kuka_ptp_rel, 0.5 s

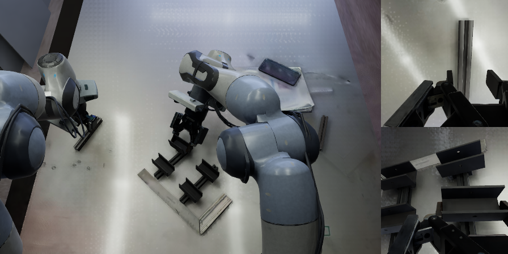R joints 11 55 5 -75 27 88 56, 508 -12 46, -70 36 -62, 63 71 -31, 76. L joints -3 21 7 -125 -5 146 32, 558 334 64, 0 0 -100, 41 91 0, 50. Camera -59 -81 1105, 52 3 -85, 6 -100 0

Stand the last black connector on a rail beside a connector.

R: PTP_REL {A1 -0.99, A2 -2.32, A3 0.58, A4 -4.96, A5 1.27, A6 4.31, A7 -4.19}
R: GRIP(36.8)
L: GRIP(49.7)
